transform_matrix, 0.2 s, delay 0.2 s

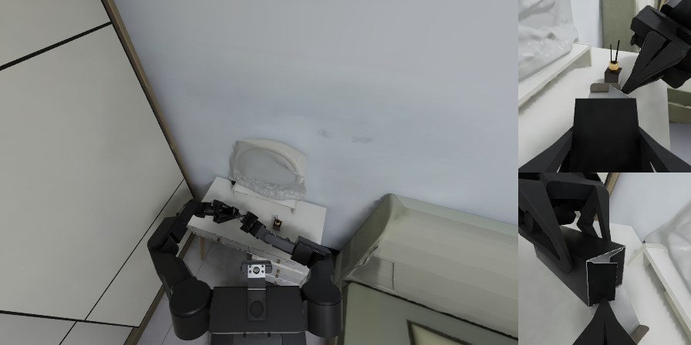R 469 95 146, 69 61 -39, 73 -58 37, 0. L 493 156 143, 1 -97 -23, -100 0 0, 50. Camera -78 -11 1206, 63 0 -78, -1 -100 -1
right matrix: 0.003 0.726 0.688 0.469 0.541 -0.580 0.609 0.095 0.841 0.370 -0.395 0.146; gripper: 0.000
left matrix: 0.000 -1.000 0.005 0.493 -0.229 -0.005 -0.973 0.156 0.973 -0.001 -0.229 0.143; gripper: 0.050

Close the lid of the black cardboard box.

right matrix: -0.005 0.724 0.690 0.477 0.532 -0.582 0.615 0.110 0.846 0.370 -0.382 0.151
left matrix: 0.000 -1.000 0.004 0.493 -0.231 -0.004 -0.973 0.156 0.973 -0.001 -0.231 0.143; gripper: 0.047
